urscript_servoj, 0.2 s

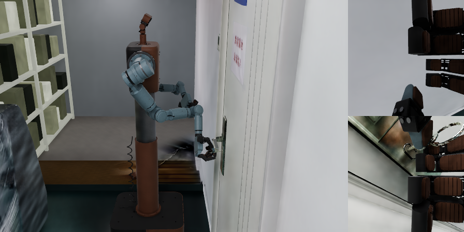R joints 122 -111 62 48 -30 -105 26, 430 -408 954, 99 -9 -6, 7 18 98, 0, tips -71 -87 92, -70 -102 106, -40 -87 81, -14 -82 62, 5 -92 53. L joints -80 -74 -124 78 -77 -107 0, 363 363 931, 83 32 -45, 31 -95 -10, 24, tips -72 82 101, -71 113 107, -49 125 107, -12 82 61, 8 92 53. Torso joints 325. Base. Camera 183 -2094 1792, 0 94 -34, 100 0 0
servoj([2.1208, -1.9313, 1.0854, 0.8422, -0.5184, -1.8346, 0.4511]) # right
rq_move(255) # right
set_thumb([-0.071, -0.087, 0.092]) # right
set_index([-0.070, -0.102, 0.106]) # right
set_middle([-0.040, -0.087, 0.081]) # right
set_ring([-0.014, -0.082, 0.062]) # right
set_little([0.005, -0.092, 0.053]) # right
servoj([-1.4049, -1.2929, -2.1692, 1.3685, -1.3512, -1.8641, -0.0080]) # left
rq_move(214) # left
set_thumb([-0.072, 0.082, 0.101]) # left
set_index([-0.071, 0.113, 0.107]) # left
set_middle([-0.049, 0.125, 0.107]) # left
set_ring([-0.012, 0.082, 0.061]) # left
set_little([0.008, 0.092, 0.053]) # left
set_torso([0.325])
set_base([0.000, 0.000, 0.0000])

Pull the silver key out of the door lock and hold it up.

servoj([2.1398, -1.9184, 1.0416, 0.8509, -0.4309, -1.9101, 0.4417]) # right
set_index([-0.070, -0.101, 0.105]) # right
set_middle([-0.040, -0.088, 0.081]) # right
rq_move(213) # left
set_thumb([-0.072, 0.081, 0.101]) # left
set_base([0.000, 0.000, 0.0002])
